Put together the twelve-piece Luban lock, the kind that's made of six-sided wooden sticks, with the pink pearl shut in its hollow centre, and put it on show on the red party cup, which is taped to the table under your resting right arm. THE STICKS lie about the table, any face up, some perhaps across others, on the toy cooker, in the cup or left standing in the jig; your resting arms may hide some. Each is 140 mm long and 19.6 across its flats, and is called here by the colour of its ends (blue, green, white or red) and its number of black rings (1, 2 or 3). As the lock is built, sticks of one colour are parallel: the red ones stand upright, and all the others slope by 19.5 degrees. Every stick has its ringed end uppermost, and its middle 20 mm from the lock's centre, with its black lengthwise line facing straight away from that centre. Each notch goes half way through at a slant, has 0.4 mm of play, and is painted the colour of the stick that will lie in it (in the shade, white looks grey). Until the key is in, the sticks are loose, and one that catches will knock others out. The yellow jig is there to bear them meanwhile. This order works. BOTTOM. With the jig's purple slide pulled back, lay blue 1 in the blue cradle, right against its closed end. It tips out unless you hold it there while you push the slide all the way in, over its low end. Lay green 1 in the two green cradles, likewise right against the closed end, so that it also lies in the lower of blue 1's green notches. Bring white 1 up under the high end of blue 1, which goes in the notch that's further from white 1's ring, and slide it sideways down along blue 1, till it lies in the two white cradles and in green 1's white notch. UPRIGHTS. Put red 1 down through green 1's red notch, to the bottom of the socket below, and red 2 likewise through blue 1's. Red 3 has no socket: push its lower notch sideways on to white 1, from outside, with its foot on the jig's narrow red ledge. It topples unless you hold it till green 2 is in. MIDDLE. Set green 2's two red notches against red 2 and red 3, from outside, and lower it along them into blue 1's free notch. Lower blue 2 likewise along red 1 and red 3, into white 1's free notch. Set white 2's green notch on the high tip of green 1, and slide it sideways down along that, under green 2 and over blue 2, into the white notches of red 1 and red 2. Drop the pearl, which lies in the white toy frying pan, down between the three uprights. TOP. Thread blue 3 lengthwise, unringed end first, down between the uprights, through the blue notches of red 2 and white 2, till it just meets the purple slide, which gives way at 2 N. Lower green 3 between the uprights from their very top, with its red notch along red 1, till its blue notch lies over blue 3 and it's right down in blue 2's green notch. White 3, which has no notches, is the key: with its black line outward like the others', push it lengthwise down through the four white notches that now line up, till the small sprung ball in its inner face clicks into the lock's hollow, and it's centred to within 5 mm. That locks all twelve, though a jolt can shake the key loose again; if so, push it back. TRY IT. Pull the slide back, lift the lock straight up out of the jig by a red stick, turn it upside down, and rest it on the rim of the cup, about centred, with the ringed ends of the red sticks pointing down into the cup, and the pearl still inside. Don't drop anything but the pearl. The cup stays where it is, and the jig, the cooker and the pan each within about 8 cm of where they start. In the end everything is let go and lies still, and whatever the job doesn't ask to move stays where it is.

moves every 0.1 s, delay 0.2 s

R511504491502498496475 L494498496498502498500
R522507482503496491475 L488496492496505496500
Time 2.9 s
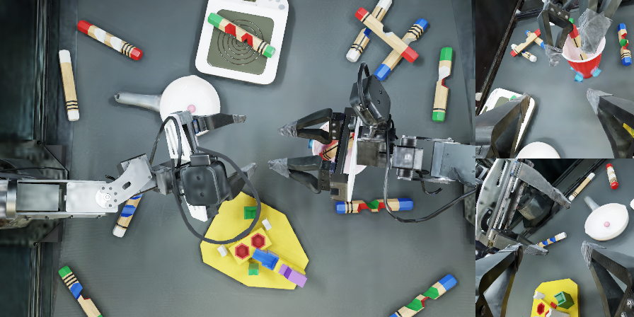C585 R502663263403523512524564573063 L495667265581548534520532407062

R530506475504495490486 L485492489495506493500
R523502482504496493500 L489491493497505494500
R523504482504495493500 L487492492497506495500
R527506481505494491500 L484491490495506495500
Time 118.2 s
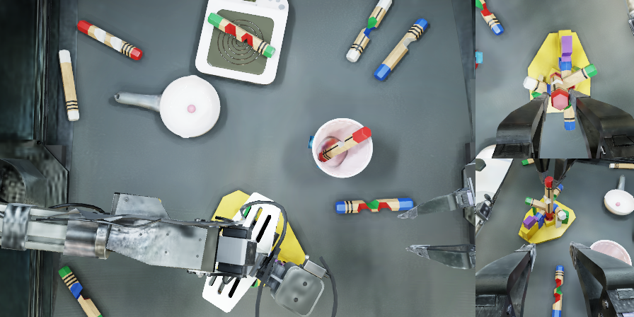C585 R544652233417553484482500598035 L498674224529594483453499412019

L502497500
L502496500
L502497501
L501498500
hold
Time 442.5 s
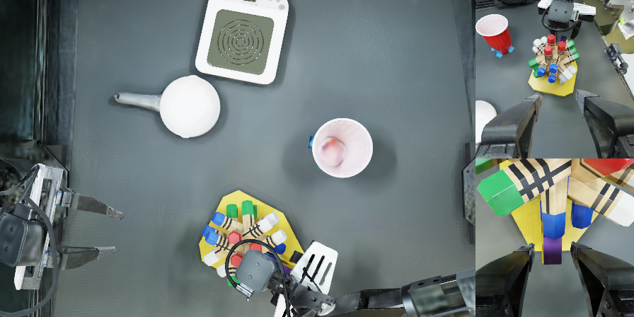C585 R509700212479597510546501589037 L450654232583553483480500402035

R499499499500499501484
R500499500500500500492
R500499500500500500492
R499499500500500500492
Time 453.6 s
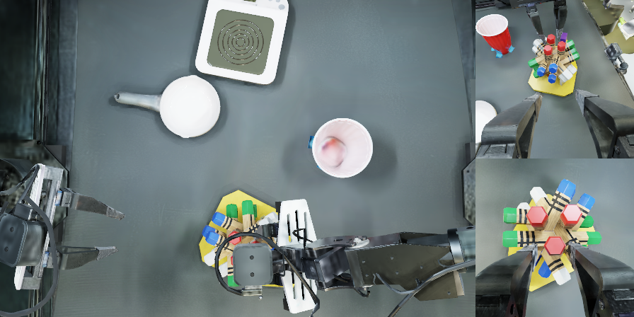C585 R495682224443582495494501600031 L450654232583553483480500402035

hold
hold
hold
hold
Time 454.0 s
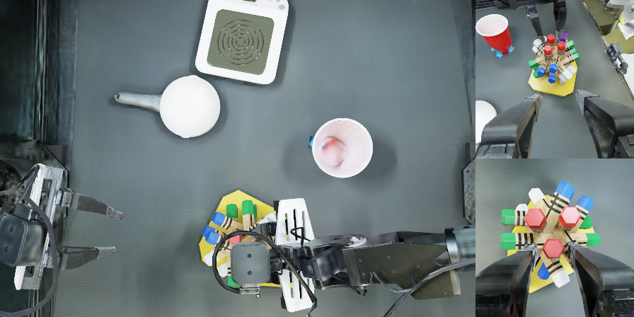C585 R495683224443582495494501600031 L450654232583553483480500402035

R500499500500500500468
R500501500500500500468
R500499500500500500478
R500500501500500500479
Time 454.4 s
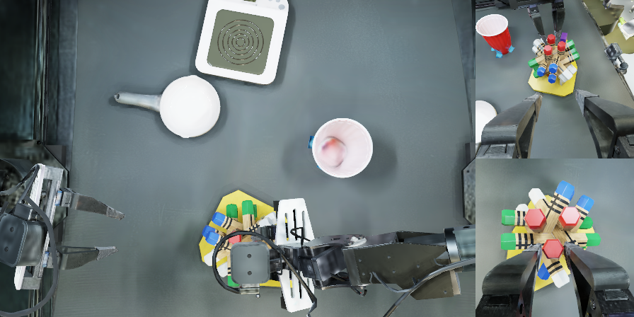C585 R495683224443582495494501600022 L450654232583553483480500402035

R500500500500500500479
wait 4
R500498500
R501496500500500501490
R501493500
R501490500
R501489500
R501487500
R500485500
R500484500
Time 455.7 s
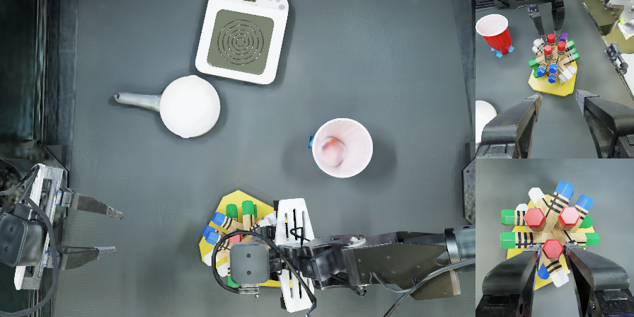C585 R495682225444583496494501600022 L450654232583553483480500402035

R500483500
R500481500
R499481500
R499479500500499503490
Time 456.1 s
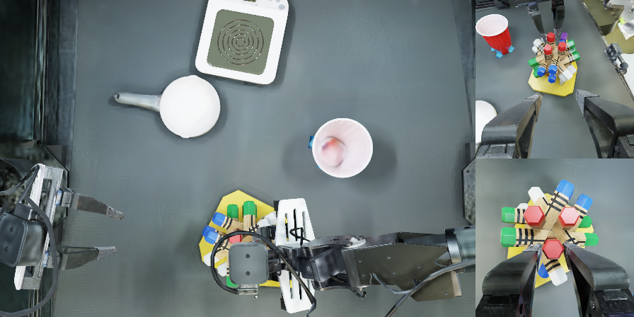C585 R495681225445584496494501600022 L450654232583553483480500402035

R499477500500499503490
R499478500500500504490
R498484500500500503490
R498488499
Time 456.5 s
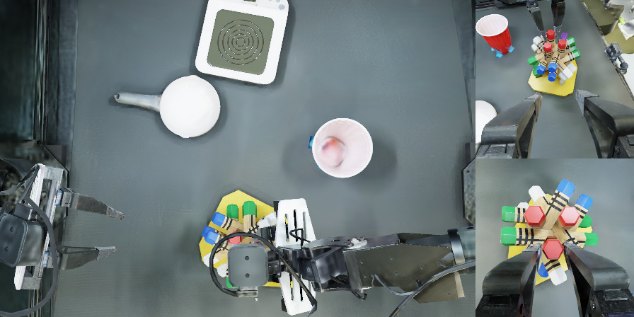C585 R495679225446584496494501600022 L450654232583553483480500402035

R497489499499500503490
R497490499499500503490
R497489499499500503490
R497489499499500503490
R497489499500500503490
R497489500500500503490
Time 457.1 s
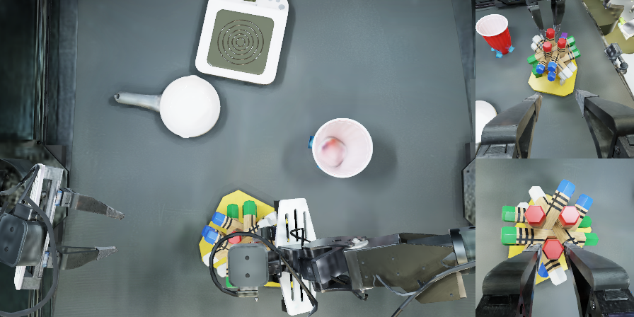C585 R495678225446584496494501600022 L450654232583553483480500402035

R498490499
R499491499
R500495500
R500497499
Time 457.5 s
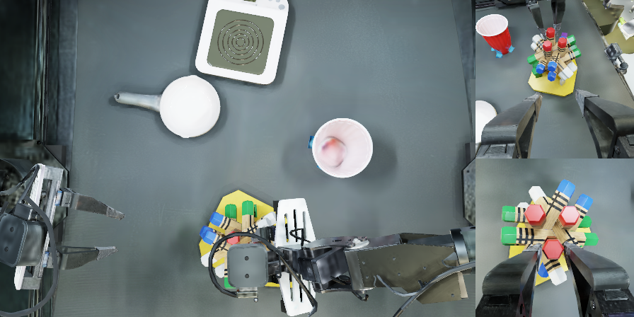C585 R495677225445583496494501600022 L450654232583553483480500402035

hold
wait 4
R501488501498501500490 L508494496506501502500
R501475504498501499490 L515488492512502504500
R503470507490502498490 L519482489517504504500
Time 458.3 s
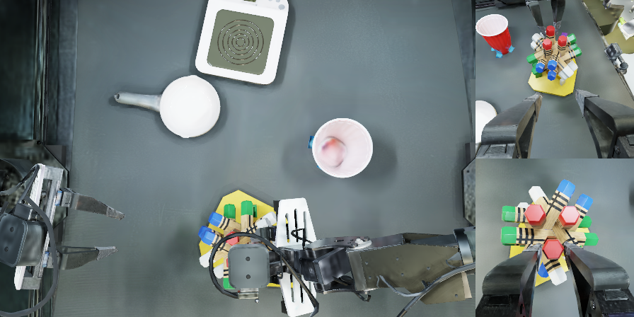C585 R495675225444583496494501600022 L450654232583553484480501402035

R506473511484503496490 L519479491519504503500
R506479515479505495490 L519479494519503502500
R506484515478506494490 L519478495518503502500
R506485513477505494490 L518478495518503502500
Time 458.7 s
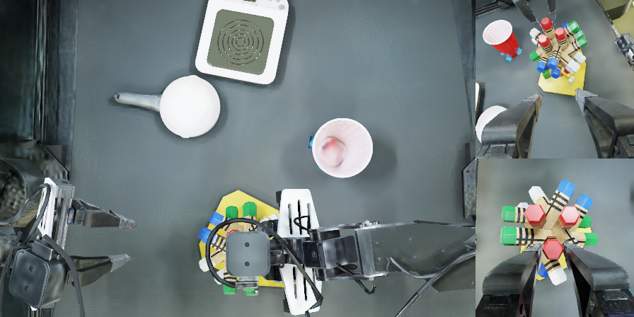C585 R496666227446583486496513599022 L456649229579561492476518405035

R505485511477504494490 L518478495518503502500
R506485511477504494490 L517479495518504503500
R506486510477504494490 L517479496518503503500
R505487510477504494490 L517478496517503503500
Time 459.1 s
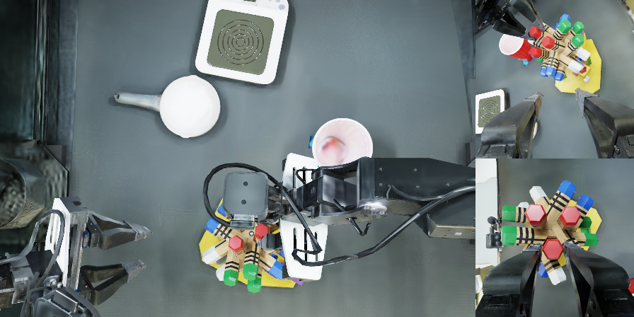C585 R498660232450581469504538592022 L463644228576565503472537412035

R504488510476504494490 L517478495517503502500
R504490511476504494490 L516478495517503502500
R504492510476504494490 L516478494517503503500
R504491510476503494490 L516478495517502503500
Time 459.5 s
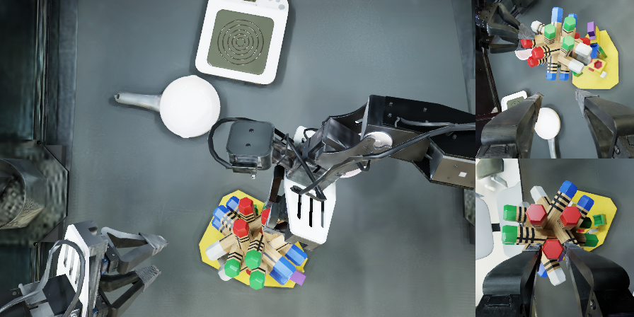C585 R500653237452573452512560579022 L469639226572567515466553423035

R503490511475503494490 L515478496516502503500
R503490511475503493490 L515478496516503503500
R503489511475504493490 L515477496516503502500
R504488511474504494490 L515477496516503502500
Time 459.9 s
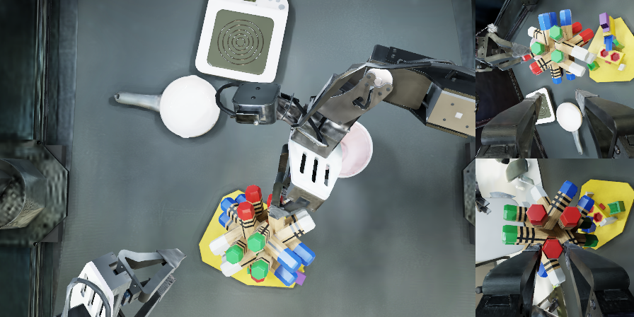C585 R502648241454562437521577561022 L475633225569568527460566437035

R503487510474503495490 L514477496516502502500
R503487512474503494490 L514477497516502503500
R504487512474503494490 L514476496516502503500
R503486513474504495490 L515476498516502502500
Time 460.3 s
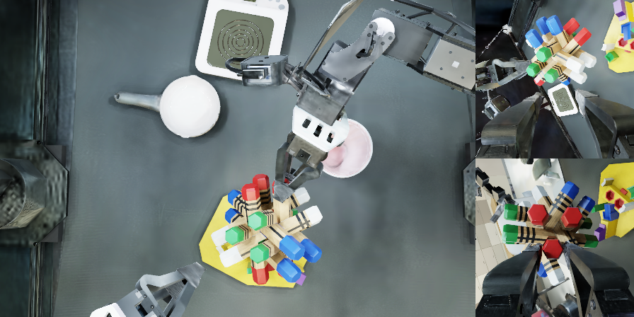C585 R504643246454548425530588538022 L481628223566565538453575454035

R503486513474504495490 L515477499516502502500
R503488513475503496490 L516481503514502502500
R504491511477502496490 L517487506511501501500
R504494509480502496490 L515490509508500500500
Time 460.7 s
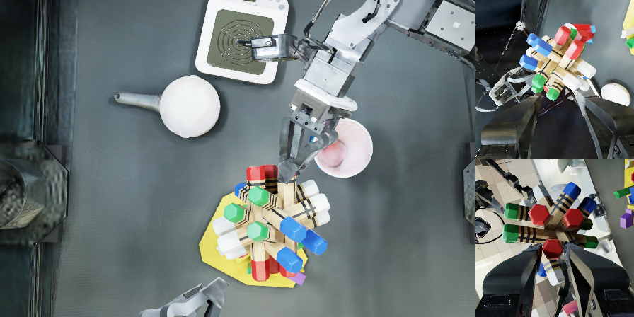C585 R505637250452531418537592513022 L487623222563560549446579472035

R502499506486501497490 L509489510504499498500
R501499505487501498490 L506492511502499498500
R501499506485501497490 L504494510
R502499507485502497490 L504496510
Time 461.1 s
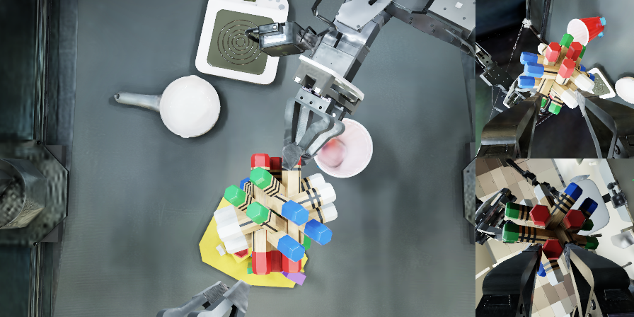C585 R506634253450520416540592498022 L492623222563557553443580481035

R502499507486501498490 L504497510
R501499508486502498490 L503498510
R501500506489501498490 L501498508
R501502505492501499490 L498495507
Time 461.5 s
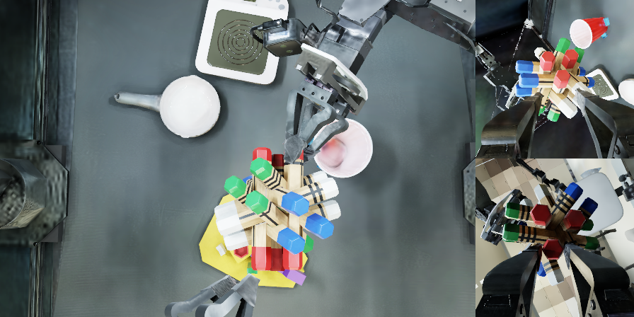C585 R507632255449513415543590488022 L494624224563557553444580481035

R500504503493500500490 L496492506499499498500
R500504502493500500490 L496491507
R500503502494500500490 L496491506
R500503503494500500490 L496491506
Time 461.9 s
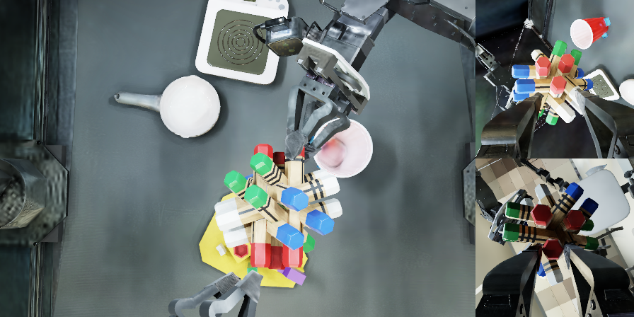C585 R507631255448511415544589484022 L495624225563557553444580481035

R500503503496500500490 L496491506
R500503501 L496491506
L496490507
L496491506
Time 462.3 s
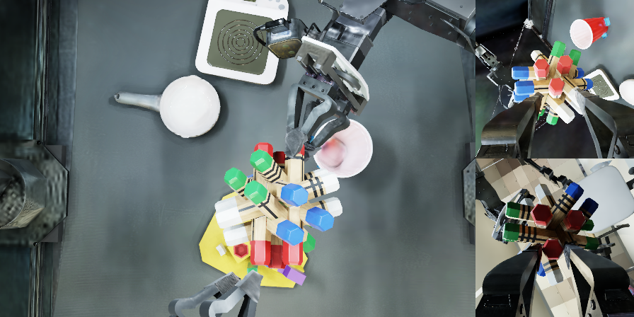C585 R507632256448507415544588481022 L495624225563557553444580481035

L497493505
L498497502
L499499502
L499500501
